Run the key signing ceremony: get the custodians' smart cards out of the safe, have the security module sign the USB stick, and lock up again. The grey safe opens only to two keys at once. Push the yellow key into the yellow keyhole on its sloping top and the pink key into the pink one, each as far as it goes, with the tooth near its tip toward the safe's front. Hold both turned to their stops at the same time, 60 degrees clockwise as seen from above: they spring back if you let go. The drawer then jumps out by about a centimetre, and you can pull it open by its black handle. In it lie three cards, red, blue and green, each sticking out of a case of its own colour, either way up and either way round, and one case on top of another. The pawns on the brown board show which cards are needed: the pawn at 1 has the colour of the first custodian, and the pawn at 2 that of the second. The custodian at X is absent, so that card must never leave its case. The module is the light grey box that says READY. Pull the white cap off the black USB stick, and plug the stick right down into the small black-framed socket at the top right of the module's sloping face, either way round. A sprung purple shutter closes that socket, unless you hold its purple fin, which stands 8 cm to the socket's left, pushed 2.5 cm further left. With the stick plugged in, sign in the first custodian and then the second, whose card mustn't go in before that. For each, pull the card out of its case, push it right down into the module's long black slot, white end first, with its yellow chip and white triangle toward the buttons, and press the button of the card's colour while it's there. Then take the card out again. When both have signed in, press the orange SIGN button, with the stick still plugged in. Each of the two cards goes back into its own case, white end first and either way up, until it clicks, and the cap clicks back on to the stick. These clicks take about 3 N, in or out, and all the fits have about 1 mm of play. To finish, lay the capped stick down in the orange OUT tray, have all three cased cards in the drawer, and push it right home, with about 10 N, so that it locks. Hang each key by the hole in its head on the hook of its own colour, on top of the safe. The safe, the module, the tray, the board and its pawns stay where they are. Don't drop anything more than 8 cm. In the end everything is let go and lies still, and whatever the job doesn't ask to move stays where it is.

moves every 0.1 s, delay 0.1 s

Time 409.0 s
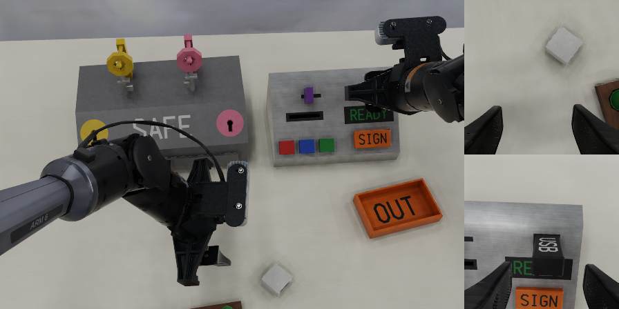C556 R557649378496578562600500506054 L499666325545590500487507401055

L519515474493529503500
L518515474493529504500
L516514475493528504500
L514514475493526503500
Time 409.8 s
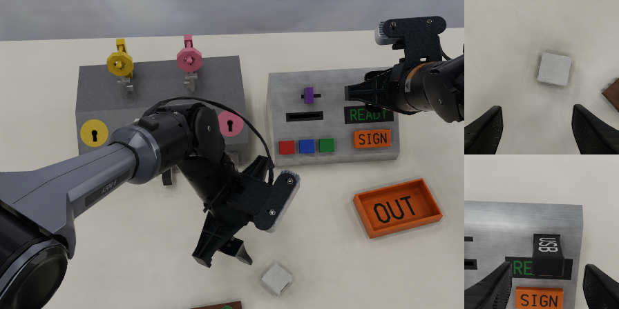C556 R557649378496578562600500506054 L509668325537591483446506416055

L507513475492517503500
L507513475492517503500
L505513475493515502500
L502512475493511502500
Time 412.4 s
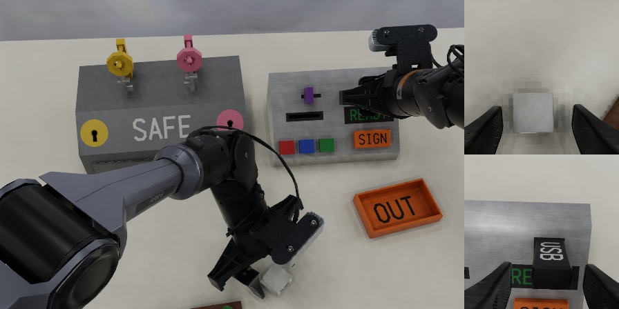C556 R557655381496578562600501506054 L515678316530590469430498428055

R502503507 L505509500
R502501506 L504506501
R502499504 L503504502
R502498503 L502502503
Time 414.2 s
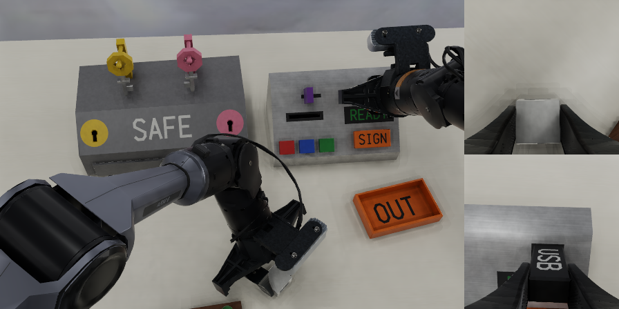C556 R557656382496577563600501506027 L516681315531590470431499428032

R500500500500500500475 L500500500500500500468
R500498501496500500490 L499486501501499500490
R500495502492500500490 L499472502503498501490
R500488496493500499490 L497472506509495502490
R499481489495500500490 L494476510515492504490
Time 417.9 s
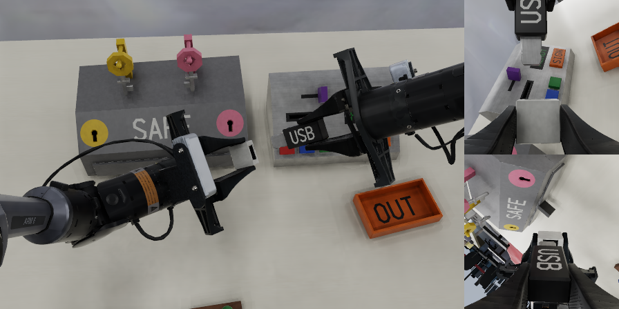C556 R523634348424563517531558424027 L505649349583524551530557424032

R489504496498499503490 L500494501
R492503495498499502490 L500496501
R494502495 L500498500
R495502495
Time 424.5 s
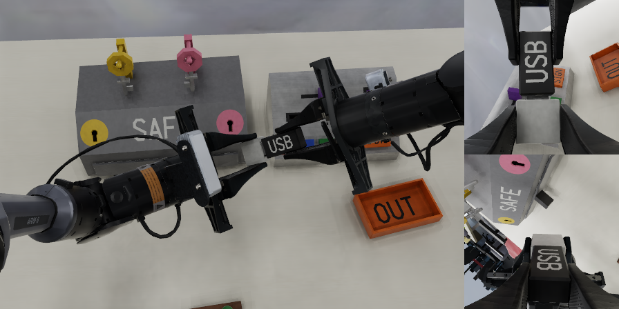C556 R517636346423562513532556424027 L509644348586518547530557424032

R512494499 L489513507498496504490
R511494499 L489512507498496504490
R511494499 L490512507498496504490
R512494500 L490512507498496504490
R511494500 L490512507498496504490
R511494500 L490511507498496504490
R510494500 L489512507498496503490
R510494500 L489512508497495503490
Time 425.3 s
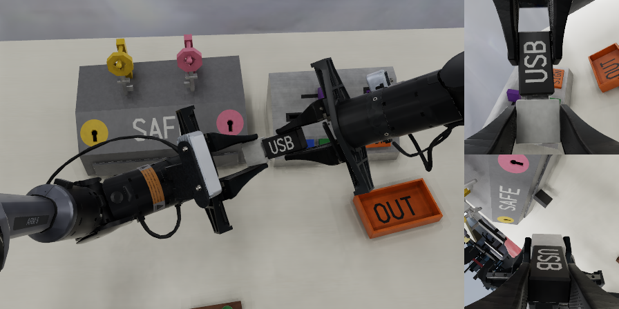C556 R517636346422562513532556423027 L509644347587518546529558424032

R510495500 L489512508497495503490
R510495501 L489512508497495504490
R510495501 L489512508497495504490
R510495501 L489513508497495504490
R510495501 L489512508497495503490
R510495501 L489512508497496503490
R510495501 L489512508497495503490
R510495501 L489512508497495504490
R511494500501502500490 L489513508497495504490
R512493499502503499490 L489513508497495503490
R512492498502503499490 L489512508497495503490
R512491498502504499490 L488513509497495504490
R512492498502504498490 L487514510497494504490
R512492498502504498490 L486514510496494504490
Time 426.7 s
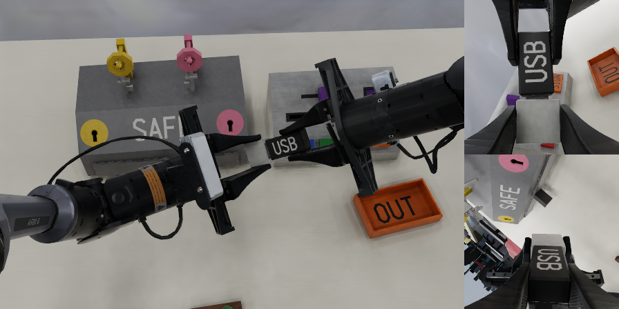C556 R518635344423562514532556424027 L510643346588517545528559424032

R512492498502503498490 L486515511496494504490
R511491498503503498490 L485516512496493504490
R511491499503504498490 L484517513496493504490
R511491499503504498490 L483517514495493505490
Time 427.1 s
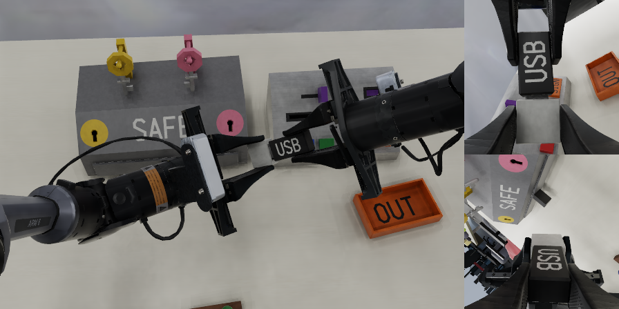C556 R519634343424563515531556424027 L511642345589515544527559424032

R511491498503504498490 L482519515495492505490
R512491498503504498490 L482519515495492505490
R510493500503503499490 L481520516494491505490
R508495502502503499490 L480521517494490505490
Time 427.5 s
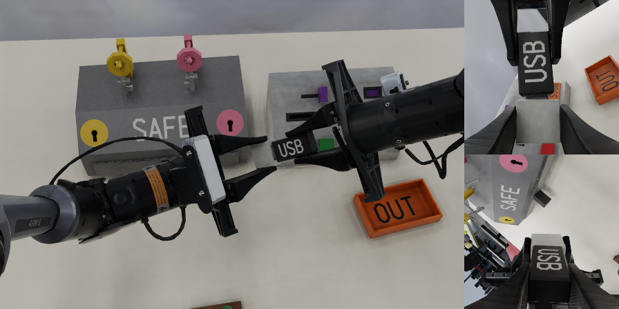C556 R520633342425564517531557424027 L512641344590514542526560425032

R507496503502503499490 L480522518494490506490
R506497503502503499490 L480521518494490506490
R507497503502502499490 L480521518493490505490
R507496503502502499490 L480521518493490505490
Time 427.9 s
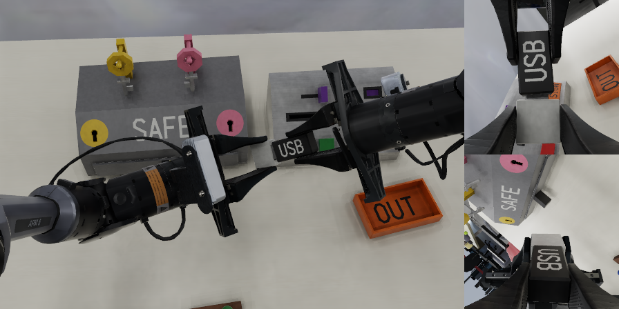C556 R520633343425564518530557424027 L510642346588516544526561425032

R503499500 L490513510495494502490
L503502499
L508498495
L507498494500503498490
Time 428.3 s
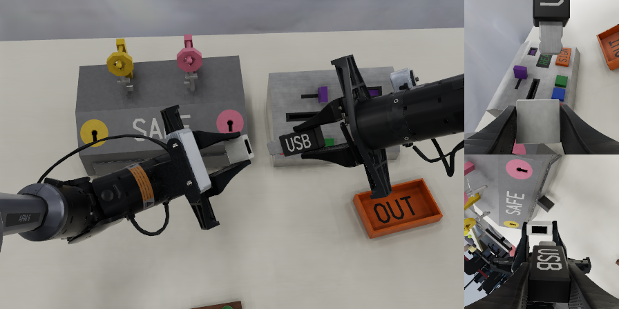C556 R522632343426564520529558424027 L503648351582523552531558425032

L505497496
L503497497
L503497498
L502498498
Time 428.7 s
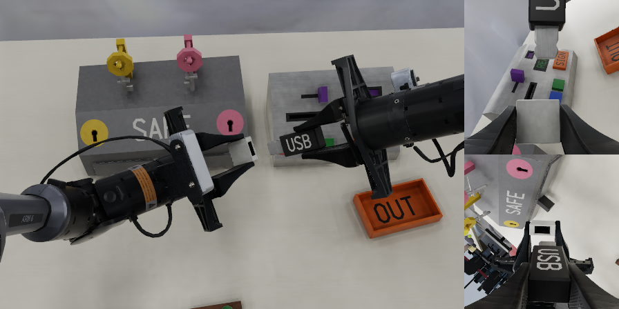C556 R522632343426564520529558424027 L504647350583522551531557424032

hold
hold
hold
hold
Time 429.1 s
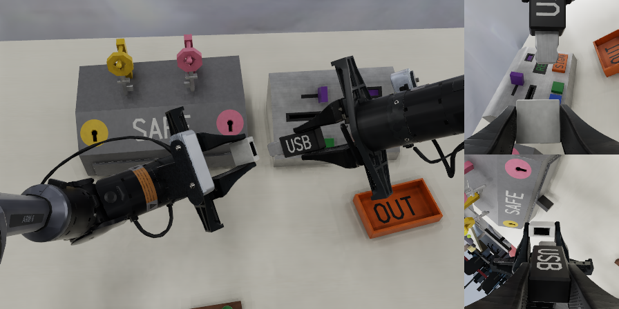C556 R522632343426564520529558424027 L505647350584522550531557424032

hold
R499501503
R497502506499499501490
R496504508499498502490
R496505511499498502490
R496504509499498502490
R495502508499498503490
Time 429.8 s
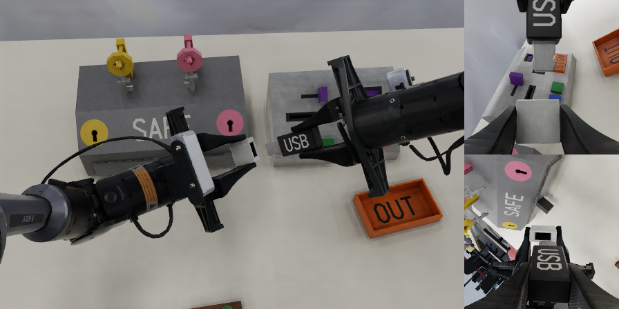C556 R521634345426564519530558424027 L505647349584522550530557424032

R494502508498498503490
R494502506498498503490
R494502505499498502490
R493502503
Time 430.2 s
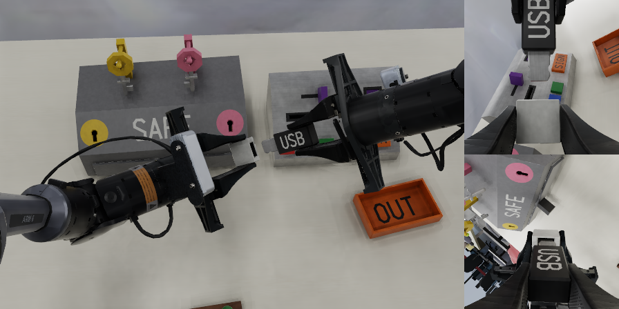C556 R520635346425564518530557424027 L505647349584522550530557424032

R494501502
R495500502
R496499503
R497499503
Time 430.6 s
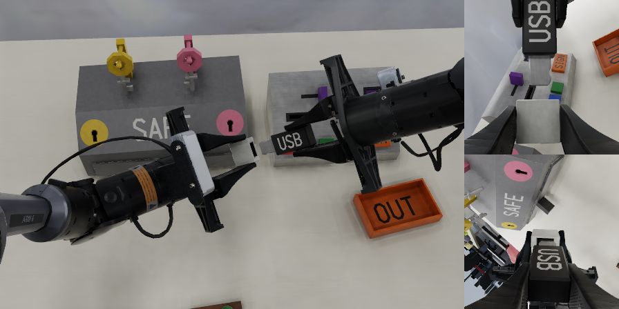C556 R520635346424563517531557424027 L505647349584522550530557424032

R497500503
R497500504
R498499503
R498499501
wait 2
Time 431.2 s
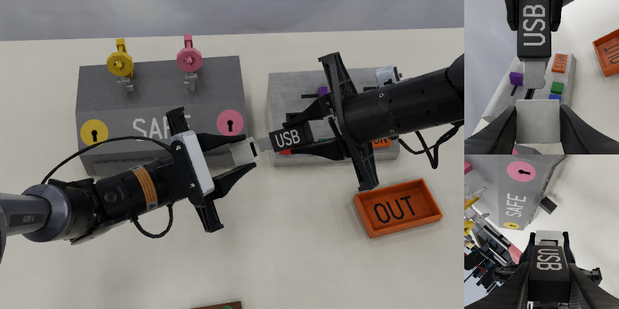C556 R519635347424563517530557424027 L505647349584522550530557424032

hold
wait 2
R499501498
R498501497
R498501497
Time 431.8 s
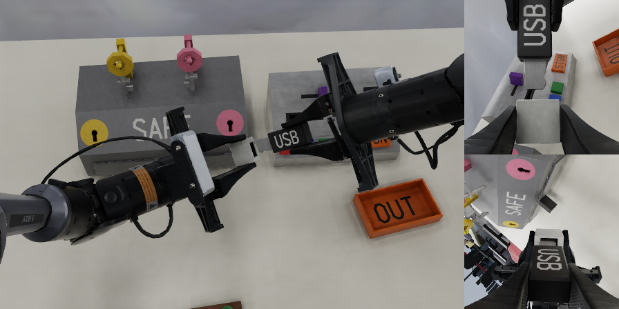C556 R519635347424562516530557424027 L505647349584522550530557424032

R499502498
R501502498
R501502499
R502502499
R502502499
R502502499
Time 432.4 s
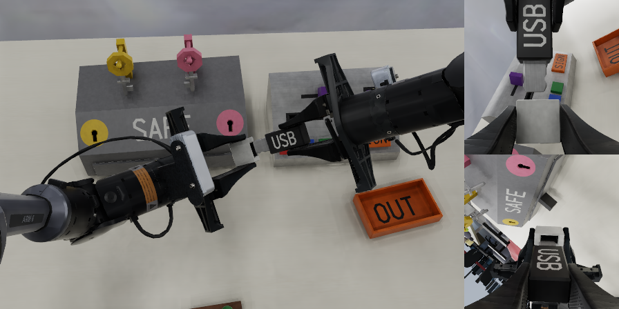C556 R518635346423562516531557424027 L505647349584522550530557424032

hold
hold
hold
hold
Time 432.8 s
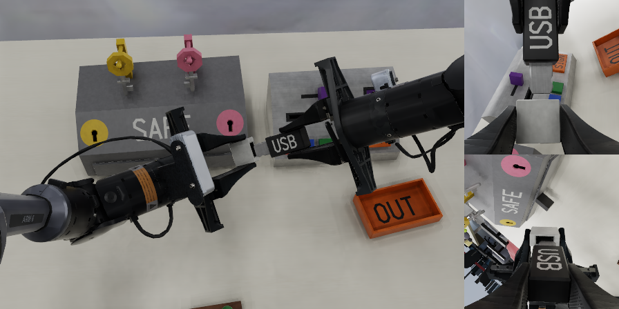C556 R518636346423562515531557424027 L505647349584522550530557424032

hold
R499500501
R497502501
R496503501500501501490
R496503501
R494505502
R492507503
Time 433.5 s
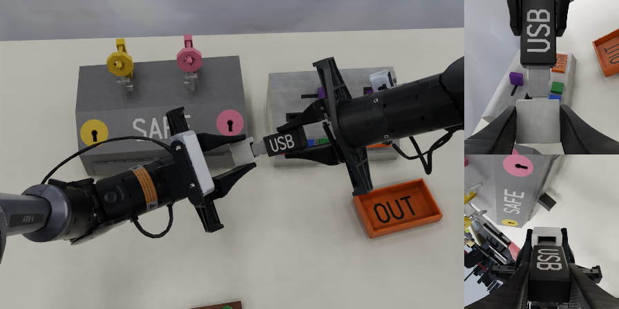C556 R517636346423562517530557424027 L505647349584522550530557424032

R493508503
R493509503
R492510503 L502499499
R491512503 L503499498
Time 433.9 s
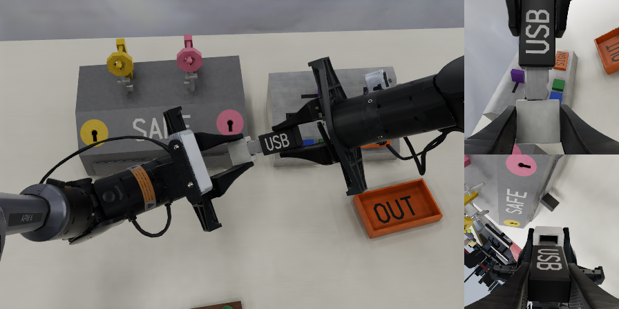C556 R516636347423561518529558424027 L504648350583523551531557424032

R489512503 L503498498
R489511502 L504496497
R490509501 L505494496
R491508501 L506493496
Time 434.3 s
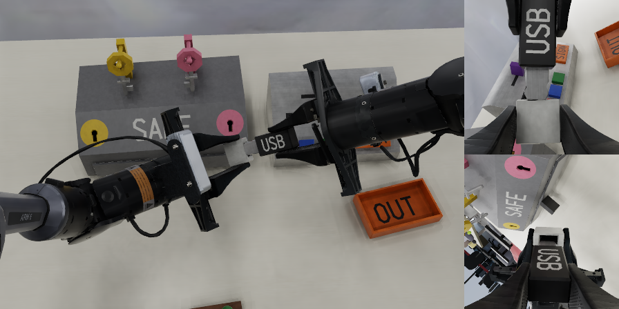C556 R515638347423562518529558424027 L503649351582525552531557424032

R492508500 L506494496
R492508500 L506494496
R492508500 L506494496
R492508500 L505494496
R493507500 L505494496
R493507500 L506494496
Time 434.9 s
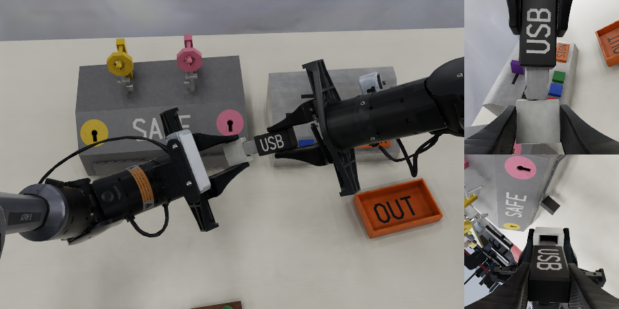C556 R514638348423561518529558424027 L503649351582525552532556424032

R493506500 L506494496
R493506500 L506494496
R493506499 L506494496
R493506499 L506494496
R493507499 L506494496
R493507499 L506494496
R493507499 L506494496
R493507499 L506494496
R498503498 L506494496
R502500497 L506494496
R505498496 L506494496
R509495497 L506494496
R511493496 L504494497
R512492496 L502496499
R513492496 L499498501
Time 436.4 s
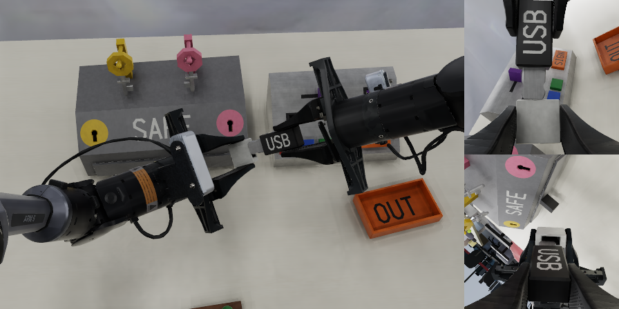C556 R516636347423561517529558424027 L505648350584522550531556424032

R514492496 L496501503
R510494497 L494503504499498502490
R508497498 L493505505499497503490
R506498498 L492507507498496503490
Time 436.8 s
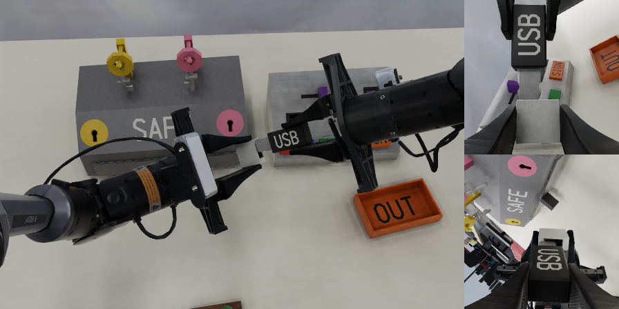C556 R519634346423561517529558424027 L507646348586520548529558424032

R505499498 L492507507498496502490
R505499498 L493507506498496502490
R505499498 L493507506498496502490
R504498498 L494507505498497502490
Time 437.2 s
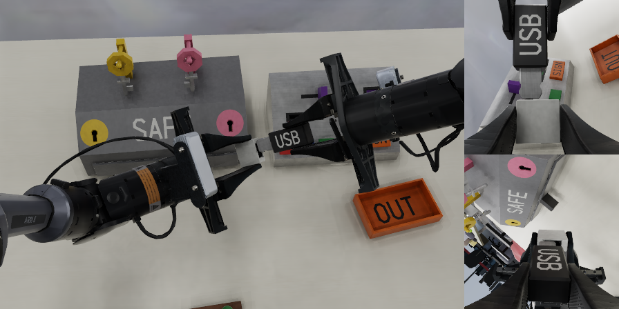C556 R519634346423561517529558424027 L507646348585520548529558424032

R502498498 L495505504
R501498499 L497504502
L498503501
hold
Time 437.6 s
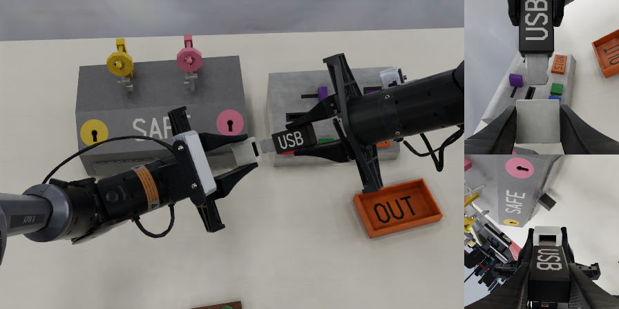C556 R520634346423562517529557423027 L506647349584522550530558424032

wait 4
R498501501
R495503502501498501490
R495503502
R495504502
R494505502
R494505502
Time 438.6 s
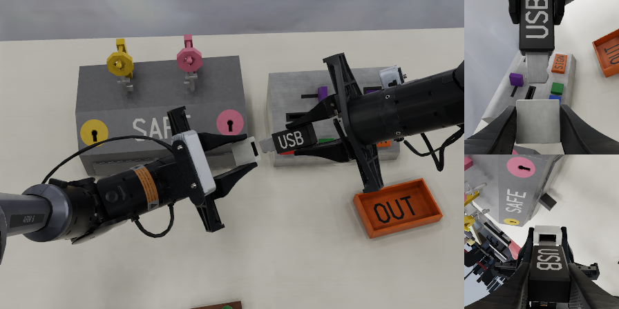C556 R520634346423562517530558424027 L505647349584522550530558424032

R495504502
R496504502
R496504503
R497503503
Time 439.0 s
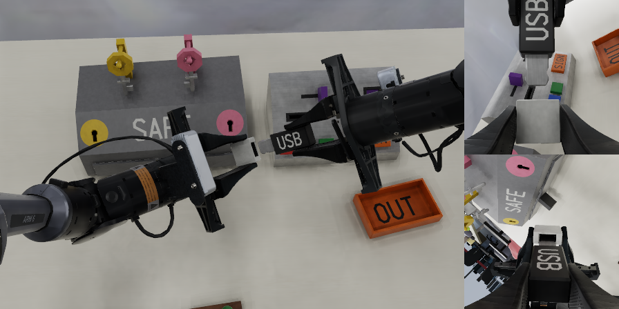C556 R519635346423561516530558424027 L505647349584522550530558424032

R498501502
R499500502
hold
R500500502
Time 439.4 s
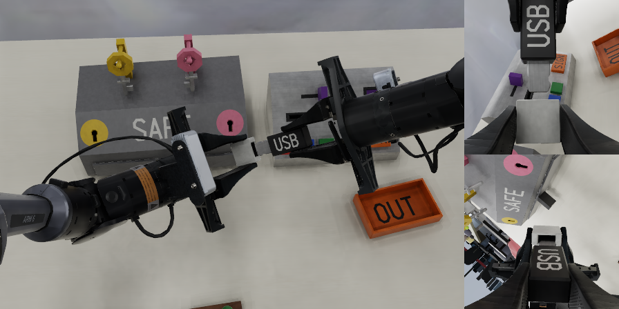C556 R518635346422561515530558424027 L505647349584522550530558424032

hold
hold
hold
hold
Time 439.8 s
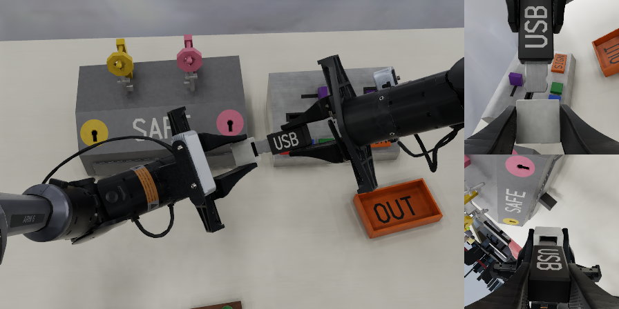C556 R518635346422561516530558424027 L505647349584522550530558424032

hold
R500501501
R499502501
R499502501
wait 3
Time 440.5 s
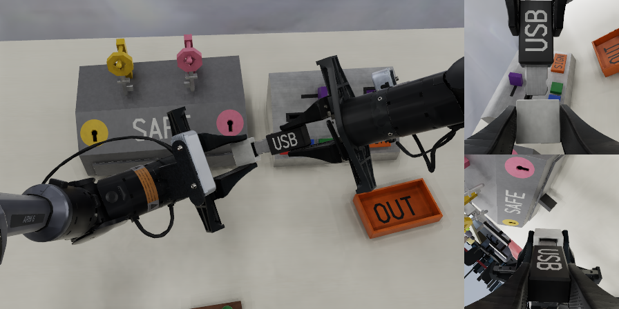C556 R518636347422561516530558424027 L505647349584522550530558424032

hold
R499501500
R498502501
R497502501
R497503501
R494504501
R492506502
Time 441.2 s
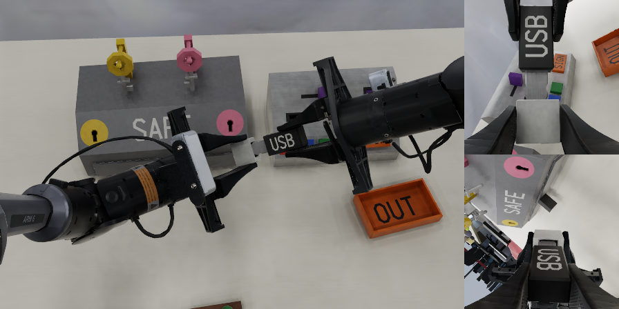C556 R517637347422561516530558424027 L505647349584522550530558424032

R493505502
R494505502
R494505502
R494505502
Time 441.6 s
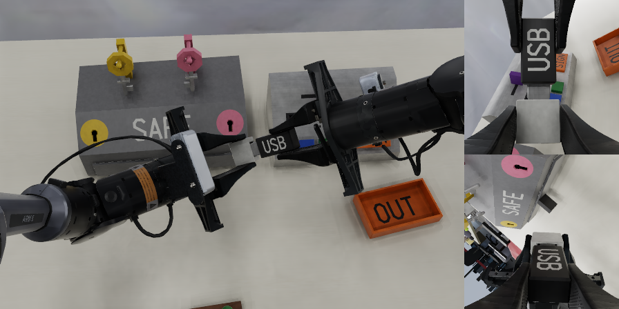C556 R515639347422561516530558424027 L505647350584522550530557424032

R493505502
R493505501 L501498499
R495504501 L503498499
R497503500 L503497498
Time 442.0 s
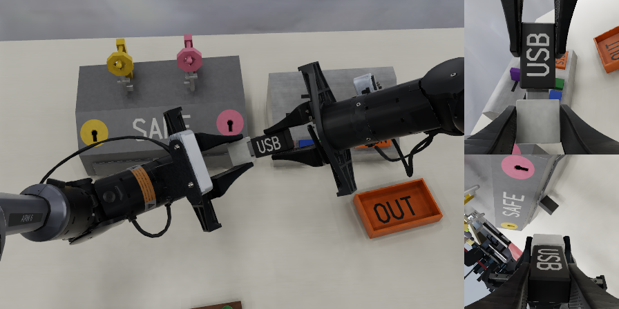C556 R513640348422561516530558424027 L504648350583523551531557424032

R498502500 L503496498
R498501499 L503496498
R498501499 L503497498
R498502499 L503497498
R498501499 L503497499
L500498500
